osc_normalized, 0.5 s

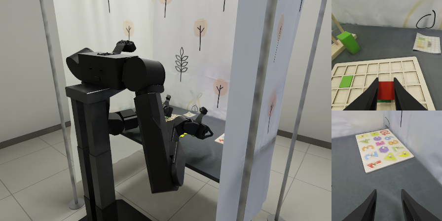R 332 -300 114, 82 -34 -45, -39 -92 0, 38. L 561 140 49, 84 32 -44, 29 -95 -13, 23. Camera -559 -776 589, 72 60 -34, 64 -77 0

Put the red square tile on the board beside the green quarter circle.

[0.000, 0.000, 0.000, 0.000, 0.000, 0.000, 0.23, -0.068, 0.059, -0.028, -0.022, 0.039, 0.096, 0.66]
